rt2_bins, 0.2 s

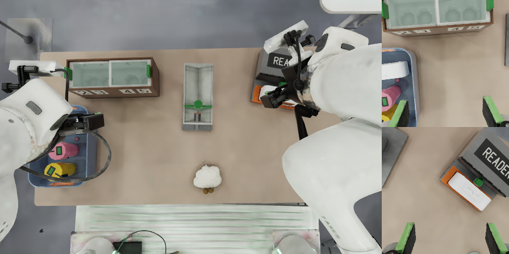R 595 -225 306, 24 -1 -97, 46 -88 12, 77. L 525 262 340, 27 0 -96, 0 -100 0, 82. Camera 457 -1 845, 8 1 -100, -2 -100 -1

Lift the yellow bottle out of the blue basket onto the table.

0 137 115 92 121 142 173 20 107 156 105 128 138 129 0
